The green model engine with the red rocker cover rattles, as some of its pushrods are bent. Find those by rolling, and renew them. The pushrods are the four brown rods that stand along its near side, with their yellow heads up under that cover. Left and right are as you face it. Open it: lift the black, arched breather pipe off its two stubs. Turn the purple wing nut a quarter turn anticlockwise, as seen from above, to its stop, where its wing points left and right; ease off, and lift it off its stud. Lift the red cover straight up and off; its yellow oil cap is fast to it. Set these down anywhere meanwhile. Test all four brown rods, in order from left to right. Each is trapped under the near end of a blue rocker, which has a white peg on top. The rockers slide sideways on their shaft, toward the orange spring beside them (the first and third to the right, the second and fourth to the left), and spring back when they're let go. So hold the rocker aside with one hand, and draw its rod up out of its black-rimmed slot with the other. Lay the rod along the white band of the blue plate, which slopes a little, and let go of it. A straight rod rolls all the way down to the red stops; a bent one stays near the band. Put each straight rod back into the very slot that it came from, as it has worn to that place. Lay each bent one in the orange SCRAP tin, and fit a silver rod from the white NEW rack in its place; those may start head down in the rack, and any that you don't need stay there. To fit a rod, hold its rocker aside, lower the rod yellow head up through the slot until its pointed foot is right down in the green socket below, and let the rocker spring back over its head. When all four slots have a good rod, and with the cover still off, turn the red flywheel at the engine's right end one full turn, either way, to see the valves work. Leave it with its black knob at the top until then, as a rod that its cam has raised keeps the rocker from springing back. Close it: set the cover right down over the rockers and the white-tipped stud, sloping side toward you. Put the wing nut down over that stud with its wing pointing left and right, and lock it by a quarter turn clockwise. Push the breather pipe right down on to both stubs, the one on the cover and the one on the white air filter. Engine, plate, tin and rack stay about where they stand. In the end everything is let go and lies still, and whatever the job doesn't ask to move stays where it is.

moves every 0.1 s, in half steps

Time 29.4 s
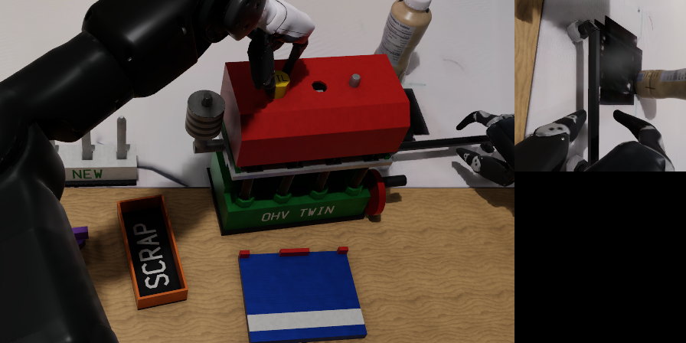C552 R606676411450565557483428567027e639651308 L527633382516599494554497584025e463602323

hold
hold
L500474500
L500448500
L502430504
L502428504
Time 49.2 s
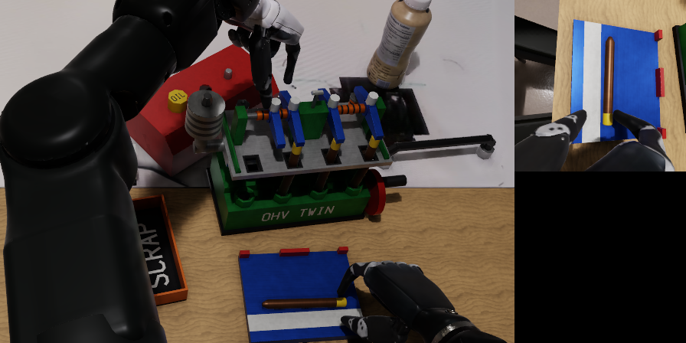C552 R556681340454587518486473595026e585679259 L529642390522594472545515588055e477601328

R500496500
R500496500
R500496500
hold
hold
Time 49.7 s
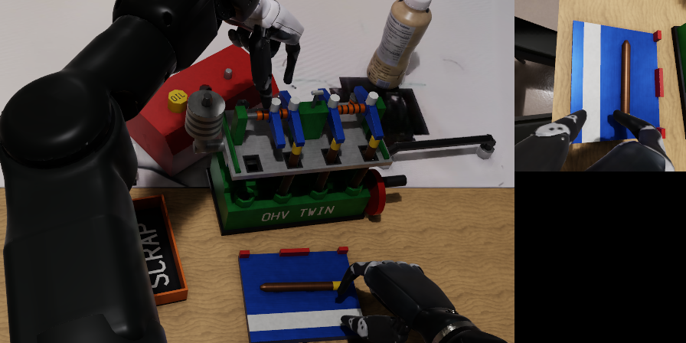C552 R556680340453587518486473595026e585679259 L529642390522594472545515588055e477601328

hold
hold
hold
hold
hold
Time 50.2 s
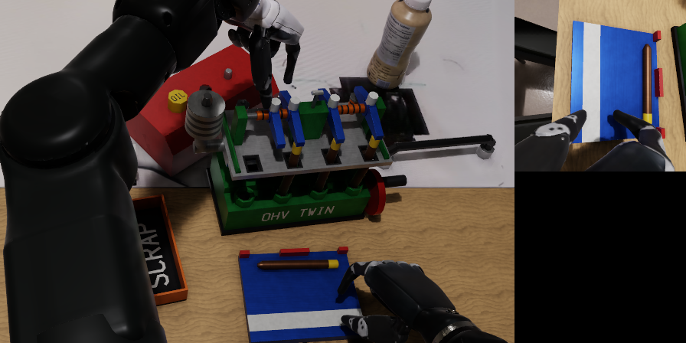C552 R556680340453587518486473595026e585679259 L529642390522594472545515588055e477601328

hold
hold
hold
hold
R504502530502496502500
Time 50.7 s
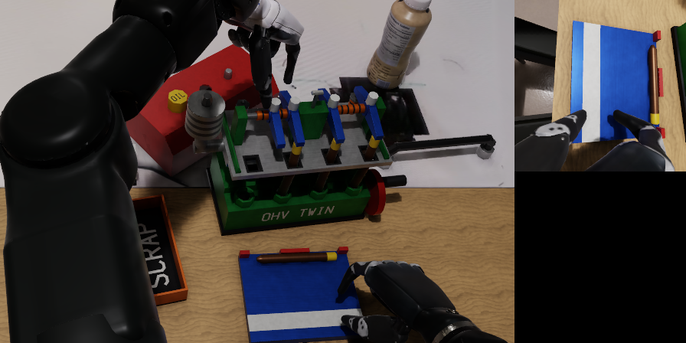C552 R555680340452586517486473595026e586679260 L529642390522594472545515588055e477601328

R508504561502492502500
R516506579504492498500
R513498561506494498500
R494502556496500496500
R473510560486504493500
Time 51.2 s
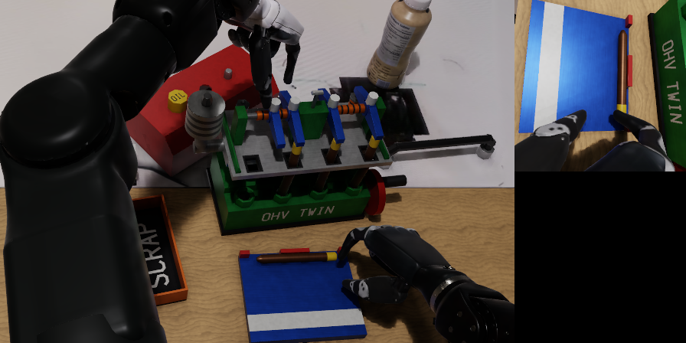C552 R557683354453587514484475596027e589678272 L529642390522594472545515588055e477601328

R461506563482506495500
R469508540492502499500
R483516515e478494500
R496524500e487502485
R498524494
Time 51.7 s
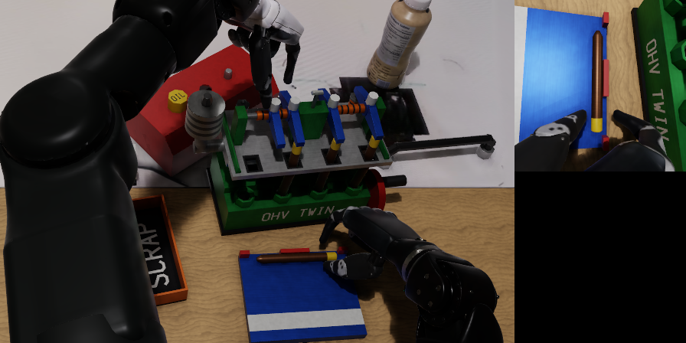C552 R553686361454588511486481597027e584675279 L529642390522594472545515588055e477601328

R498516496
R500512498
R498512498500498498487
R498514498500498498487
R498512498500498500478
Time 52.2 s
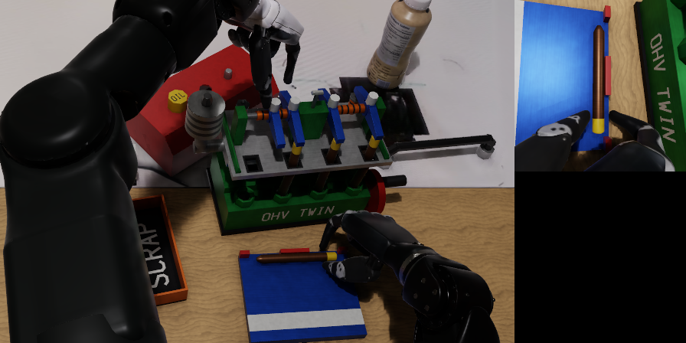C552 R553688361454588511486481597015e584676278 L529642390522594472545515588055e477601328

R498508498500498500484
R500506498498498500492
R500506498498498500492
R498504498500498500492
R500490500
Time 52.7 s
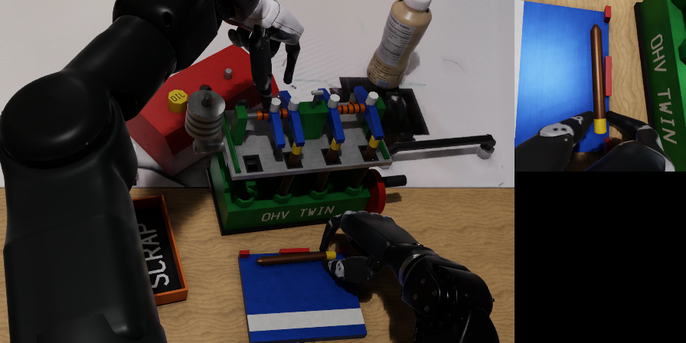C552 R553688361454588511486481597011e584675278 L529642390522594472545515588055e477601328

R502474502
R500448504
R499424510
R497442510
R495470510
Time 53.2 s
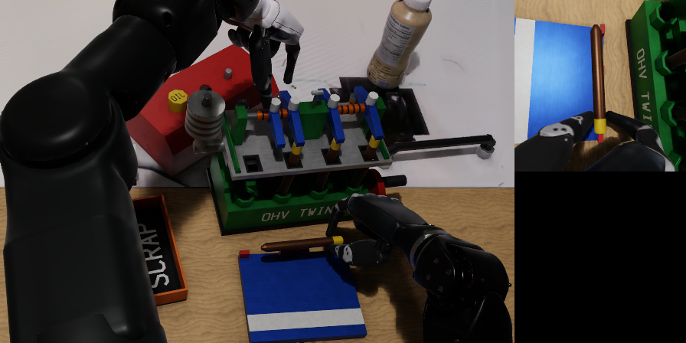C552 R553679361454588510484481597011e583674283 L529642390522594472545515588055e477601328

R498492504
hold
hold
hold
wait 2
R496488498511492491492
